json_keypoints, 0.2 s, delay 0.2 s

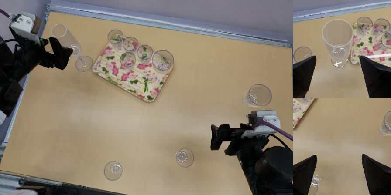R 324 -240 208, 84 17 -52, 20 -98 -1, 83. L 489 318 219, 90 -19 -39, -20 -98 1, 82. Camera 234 -11 757, 24 4 -97, 16 -99 0
{"right": {"points": [223.2, -260.3, 270.1, 313.5, -189.1, 208.4, 333.8, -290.0, 207.4]}, "left": {"points": [380.5, 340.9, 266.1, 478.4, 268.1, 219.8, 498.8, 368.6, 218.5]}}

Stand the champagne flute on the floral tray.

{"right": {"points": [223.2, -260.4, 270.1, 313.4, -189.1, 208.2, 333.8, -290.0, 207.3]}, "left": {"points": [400.8, 335.9, 251.0, 501.1, 264.5, 207.5, 520.1, 366.2, 207.1]}}
